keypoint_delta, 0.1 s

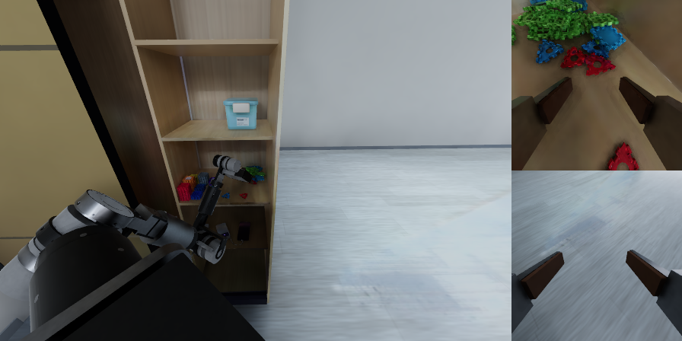R 779 794 118, 49 66 56, 75 0 -66, 74. L -55 545 867, 39 73 56, 86 -6 -51, 54. Base. Head 40 29. Camera 584, 0 48 88, 100 1 0

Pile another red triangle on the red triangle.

R500500500 L495499544520497470526501494
